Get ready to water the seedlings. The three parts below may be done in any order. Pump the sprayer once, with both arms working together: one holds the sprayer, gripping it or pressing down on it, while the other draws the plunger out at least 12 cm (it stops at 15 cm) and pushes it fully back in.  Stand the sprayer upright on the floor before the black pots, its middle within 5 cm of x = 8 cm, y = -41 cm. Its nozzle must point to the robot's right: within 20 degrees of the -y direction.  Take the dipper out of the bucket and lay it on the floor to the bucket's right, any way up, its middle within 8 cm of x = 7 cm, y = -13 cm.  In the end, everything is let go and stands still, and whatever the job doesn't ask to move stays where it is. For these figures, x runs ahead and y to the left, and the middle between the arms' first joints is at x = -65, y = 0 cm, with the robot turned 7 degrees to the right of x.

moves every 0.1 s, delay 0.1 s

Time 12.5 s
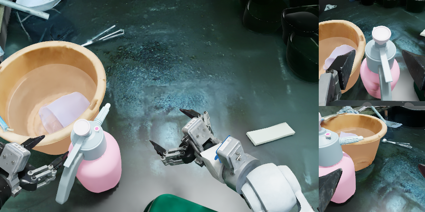C561 R502716352435541564566489575102e592692226 L449703335548548574582505443064e385673194

R476512496498489496500 L499498507497508503500e474481525
R476511496498489496500 L499499507497507502500e474478525
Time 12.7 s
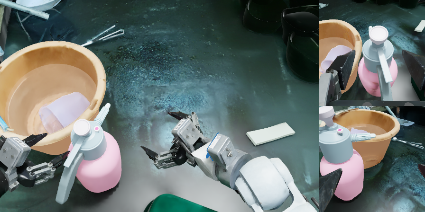C561 R496719351431544557559488580102e592691230 L449702336551550569579505438064e380670199

R471514494498487496500 L501501506496509503500
R475511495498489497500 L500500506497508503500
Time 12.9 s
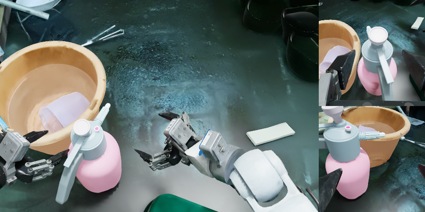C561 R490721350427547550551488585102e591691236 L449702337555553565574505433064e376666204

R475511496498489497500 L499499506497507502500
R474512496498488496500 L500500505496508502500e483480526
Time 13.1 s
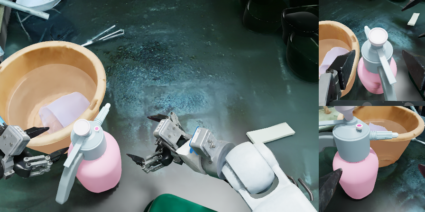C561 R486724349425549544544488589102e590690241 L450702338557555560570504429064e373663209

R475510496498489497500 L499499507497507502500e483478526
R486506498499494498500 L498500505498504502500
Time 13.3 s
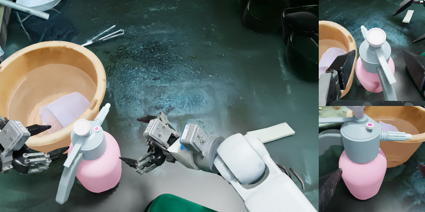C561 R481725348422551537536489593102e589690246 L449702339560557556567504425064e370660213

R489506499499495498500 L500501503498504501500
R487506497499494498500 L501500502498504501500
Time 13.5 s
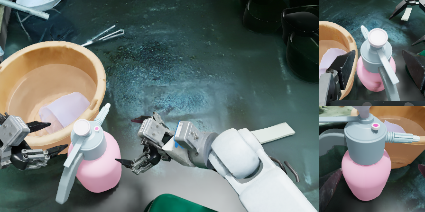C561 R479727348422553534533489594102e588689249 L450702339561558554564503424064e369659216

R487505498500494499500 L499500504499503501500e493487513
R490504498500496499500 L499500502499503501500e492486511
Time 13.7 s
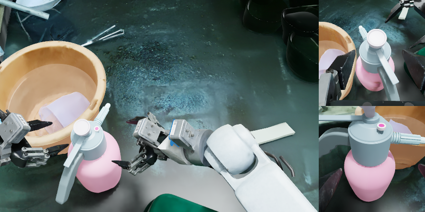C561 R476727347421553530529489595102e587689251 L450701340562559552563503422064e368657218

R492504499499497499500 L498501502499503502500
R492503498499497499500
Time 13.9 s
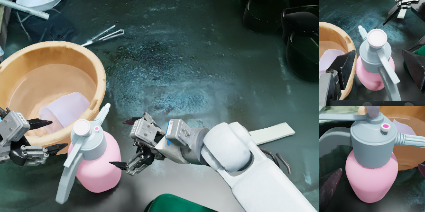C561 R474728347421554528527489596102e586689253 L450701340562560550561503421064e367655220

R493503499499497499500 L499500502499502501500
R492503498499496499500e498496511 Le496491509
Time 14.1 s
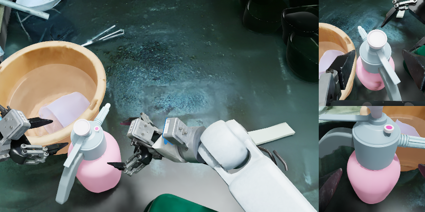C561 R473729346421555526525490596102e585688255 L450702340563561549560503420064e367654221

R493503499500497499500 L499500503499502501500e495489509
R496502499
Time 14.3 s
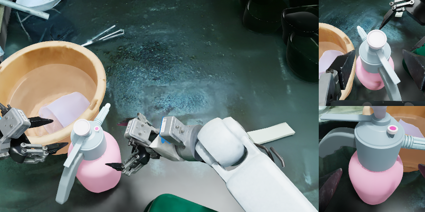C561 R472729346420555525523490597102e585688256 L450701341563561548559503419064e366653223

R498501499
hold
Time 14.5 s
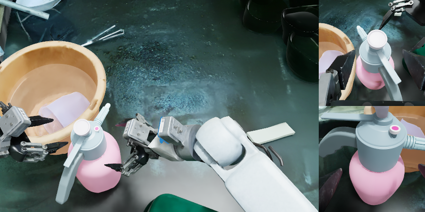C561 R472730346420555524522490597102e585688257 L450701341563562547558503419064e366652224

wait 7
R490509504500498500500 L509508507500499500500
R482516507500497500500 L516515512
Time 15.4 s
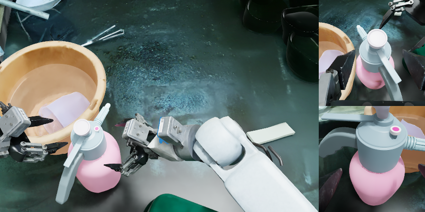C561 R470731347420555524521489597102e583688258 L450703342562562548559503419064e367654225

R485515505 L516513509500499499500
R490513504 L511510509500498499500
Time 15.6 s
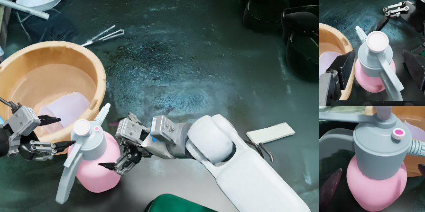C561 R466734348420555522520489597102e580688260 L454706344563562548559503419064e369658227

R489511504 L510510508e503504510
R488509503 L511510507e502501511
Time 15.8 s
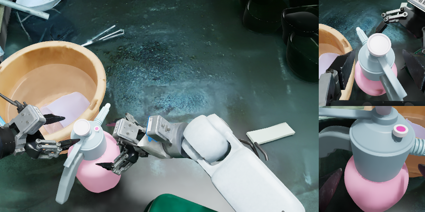C561 R464736349420555522520489597102e578689261 L456708346562561548560502420064e370659228

R491508503 L508508506500499500500
R494506502 L507505505
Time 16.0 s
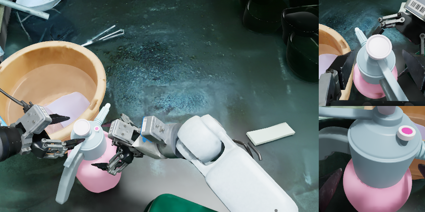C561 R462737349420555522520489597102e576689262 L458709347562561549560502420064e370659230

R495505501e498497507 L506505504
R495504502e499496508 L504504505
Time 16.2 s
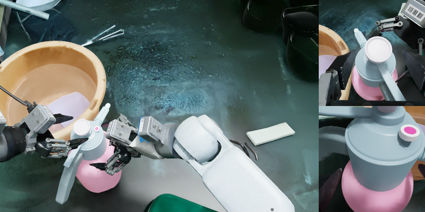C561 R460738350420555522520490597102e575689263 L459710348562561549560502420064e371661231

R496505502 L505505504e499496507
R496505502 L505505504e498495508
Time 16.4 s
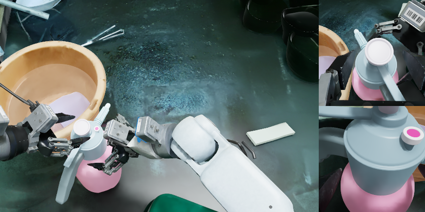C561 R460739350420555522520489597102e575688264 L460711348562561549561502421064e371660232

R495504500 L504505503
R497502501500499500460 L502502502500499500460
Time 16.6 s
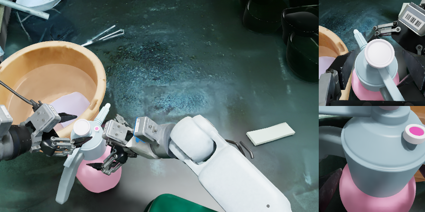C561 R458740350420555522520489597102e574688264 L461712349562561549561502420064e371660233

R499501500500499500460 L501500501500499500460
R500500500500500500460 L501500500500500500467
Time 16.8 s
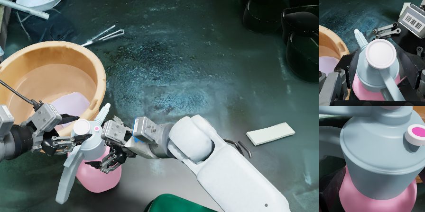C561 R458740351420555522519489598082e573688265 L460712350561562550561503421038e371660233

R500500498499500500470 L502500499500501500484
R500500498499500500470 L502499499500501500484
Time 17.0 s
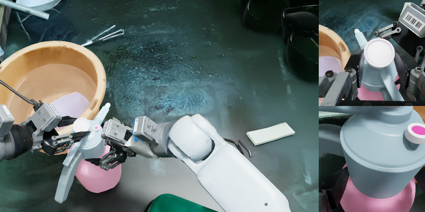C561 R458740351420555522519489598082e573688265 L460712350561562549561503421038e371660233

R500500498499500500470 L502499499500500500484
L502500499
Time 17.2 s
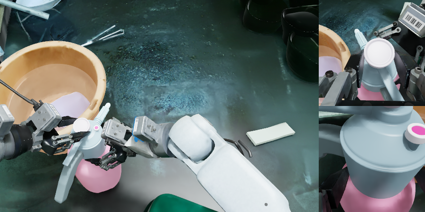C561 R458740351420556522519489598082e573688265 L460712350561562549561503421038e371660233

L502500499
hold
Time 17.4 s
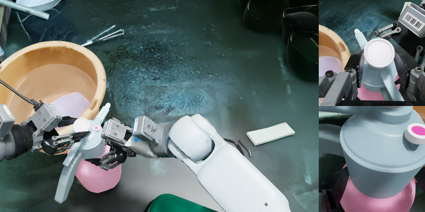C561 R459740351420556522519489598082e573688265 L461712349561562550561503421038e371660233

hold
L500486497
L499472495
L498455494
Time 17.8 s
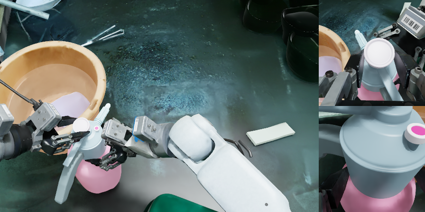C561 R458740350420556521519490598082e573688265 L460708348561562549562503421038e370658233

L498446493
L498441492e484467500
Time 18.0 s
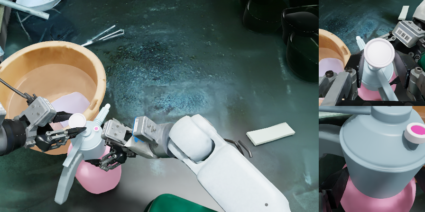C561 R458740350420556521519490598082e573688265 L459698347561562549562502421038e367654232

L498441492e484464501
L499454494
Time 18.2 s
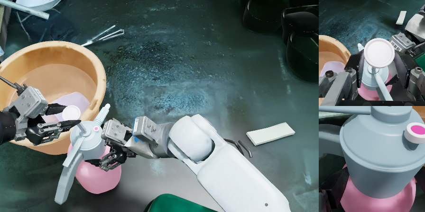C561 R458740350420556521519490598081e573688265 L458687345561562549562502421038e365648232

L500467495
L501482498
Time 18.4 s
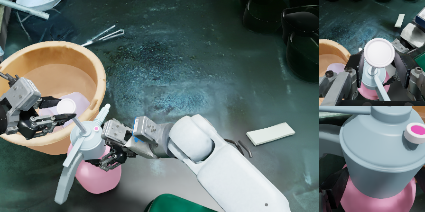C561 R458740350420556521519490598081e573688265 L458681345561562549562502421038e364645232

L501491499e497490501
L501496500e497492501
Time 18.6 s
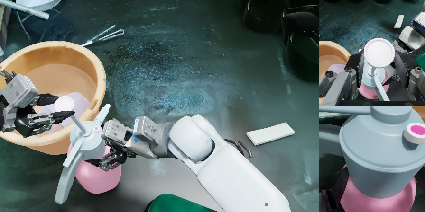C561 R458740350420556521519490598081e573688265 L458679344561562549562502421038e363643232

L501497500
L502497500
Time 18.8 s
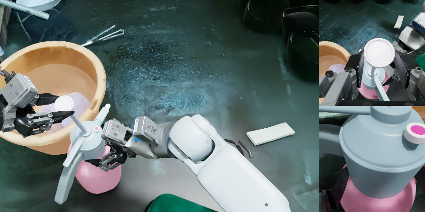C561 R458740350420556522519490598081e574688265 L458679344561562549561502421038e363642232

L501497500
L501498500
L501498500
L501498500
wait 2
L502514502
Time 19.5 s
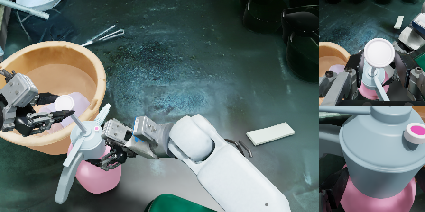C561 R459740350420556522519490598081e574688265 L458678344561562549561503421038e363642232

L503529504
L501535503
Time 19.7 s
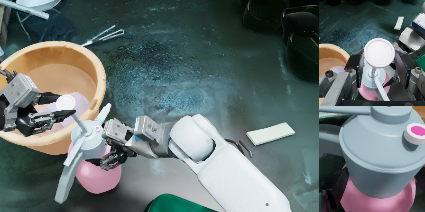C561 R459740351420556522520490598081e574688265 L459682345562561550561504421038e363643233

R498501500 L500537503e501503504
R498501500 L501540504e502503506
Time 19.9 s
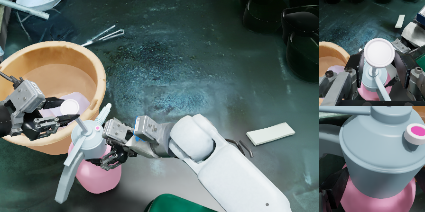C561 R459740351420556522520490598081e574688265 L460688346562561550561504421038e364645233

R498500499 L501543504
R498500499 L500531503
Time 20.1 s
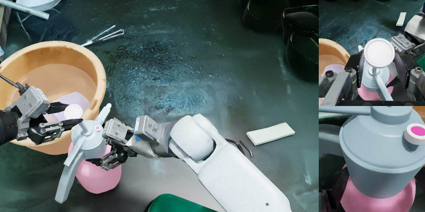C561 R459740351420556522520490598081e574688265 L460695347562561550561504421038e364646234

R498501499 L499528502
R498501499 L500527502
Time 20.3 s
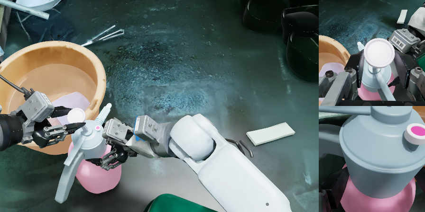C561 R459740351420556522520490598081e574688265 L460699348562561550561504421038e365648235

R498501499 L500528502
R498500499 L499523502e502502505
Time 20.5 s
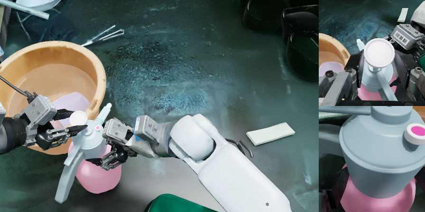C561 R459740351420556522520490598081e574688265 L461704348562561550561504421038e366649235

R498500499 L499520501e501500505
R498501499 L499515500
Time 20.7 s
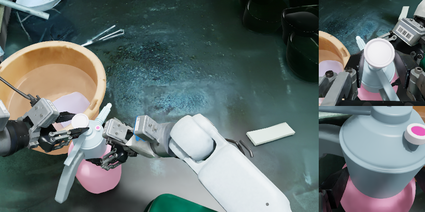C561 R459740351420556522520490598081e574688265 L461707349562561550561503421038e366649236

R498501499 L499513500
R498500499 L499513501
